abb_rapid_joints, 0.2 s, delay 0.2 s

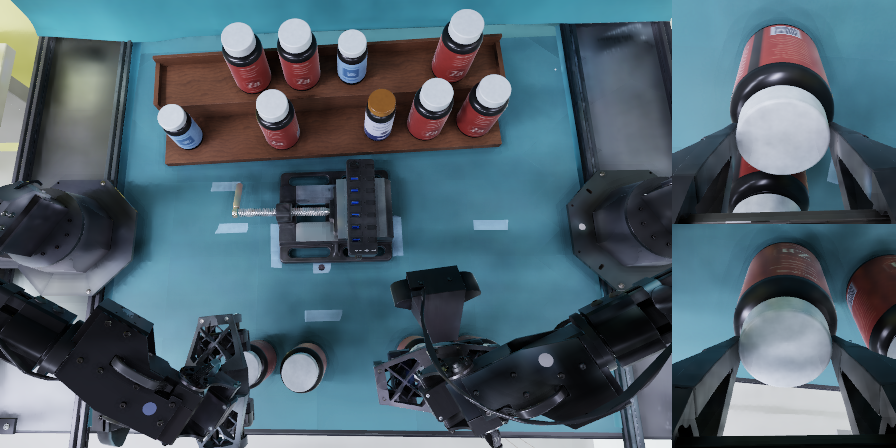R joints 29 16 4 0 71 111, -202 -102 116, -1 -1 -100, 13 -99 1, 47. L joints -33 8 15 0 67 141, -207 152 112, 1 1 -100, 100 8 1, 47. Camera -133 4 676, 22 3 -97, -1 -100 -3
T_ROB_R: MoveAbsJ [29.1,15.9,3.9,0.0,71.0,111.3], vmax, fine, tool0;
T_ROB_R: g_MoveTo 47.0;
T_ROB_L: MoveAbsJ [-33.2,7.8,14.6,0.2,66.8,141.2], vmax, fine, tool0;
T_ROB_L: g_MoveTo 47.1;

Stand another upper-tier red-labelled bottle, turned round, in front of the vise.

T_ROB_R: MoveAbsJ [29.4,16.1,3.7,-0.6,71.3,111.8], vmax, fine, tool0;
T_ROB_R: g_MoveTo 66.1;
T_ROB_L: MoveAbsJ [-32.8,8.0,14.7,-0.1,67.1,142.0], vmax, fine, tool0;
T_ROB_L: g_MoveTo 66.0;
